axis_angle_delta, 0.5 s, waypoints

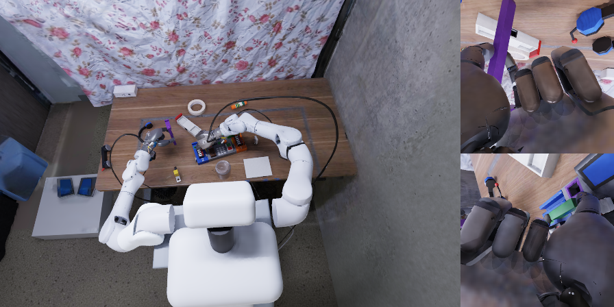R 558 111 60, 59 24 -77, 28 -96 -8, 51, tips -50 -125 238, -50 -187 243, -20 -140 138, -1 -142 133, 16 -149 128. L 569 275 113, 23 -53 -82, 91 41 -2, 11, tips -80 151 210, -80 176 215, -43 152 124, -25 150 119, -8 162 112. Camera -192 -21 1305, 47 -1 -88, -6 -100 -1

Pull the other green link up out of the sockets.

right position: 1.2 -3.9 4.4; rotation: -0.38 0.47 -0.80 1.0; gripper: 5.4; thumb: 0.0 0.0 0.0; index: 0.0 0.0 0.0; ring: 0.0 0.0 0.0
left position: 0.0 0.0 0.0; gripper: 0.0; thumb: 0.0 0.0 0.0; index: 0.0 0.0 0.0
